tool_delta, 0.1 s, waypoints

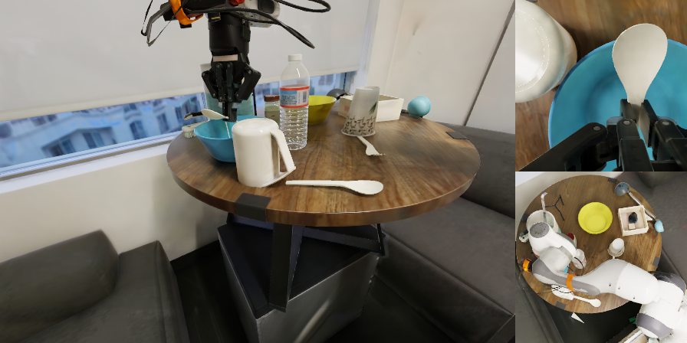R -65 96 426, -11 98 -19, -85 1 53, 12. Camera 191, -3 48 88, 100 7 0

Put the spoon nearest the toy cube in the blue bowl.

R487501536499501500488
